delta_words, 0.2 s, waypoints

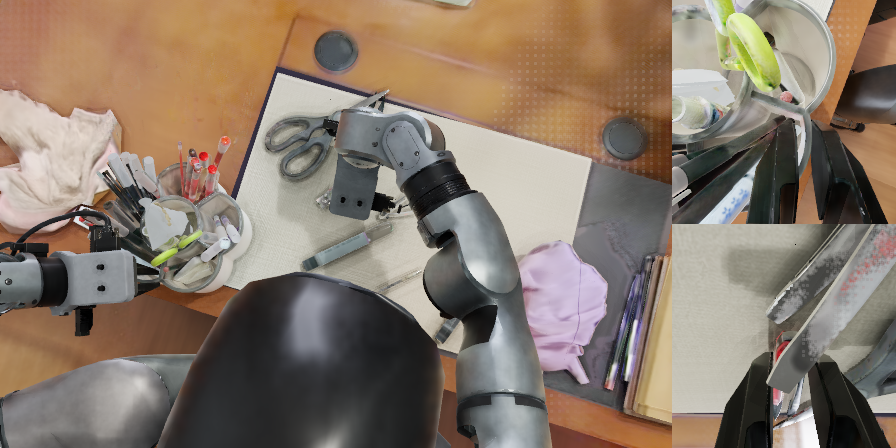R 38 690 216, 5 98 21, -97 0 25, 16. L -216 623 38, 61 79 7, 6 4 -100, 8. Camera 705, 0 99 16, 100 0 0

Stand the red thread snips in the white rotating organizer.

R right 2 up 1 away 1 cw 2 close 16 L close 2
